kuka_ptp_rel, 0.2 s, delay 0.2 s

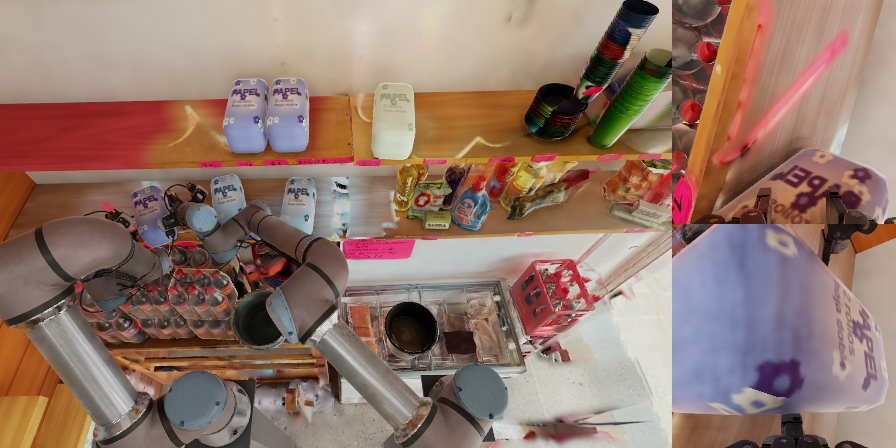R joints 136 -14 34 -166 -88 104, 629 551 65, 55 60 -58, 56 26 79, 0. L joints 121 -49 116 -208 -115 94, 572 672 69, 82 -1 -57, 55 26 79, 41. Camera -160 0 1096, 57 0 -82, -2 -100 -1

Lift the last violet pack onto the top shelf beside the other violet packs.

R: PTP_REL {A1 0.09, A2 0.33, A3 -0.69, A4 0.37, A5 -0.10, A6 0.06}
L: PTP_REL {A1 -0.19, A2 -0.05, A3 0.14, A4 -0.15, A5 0.16, A6 -0.14}
L: GRIP(40.5)
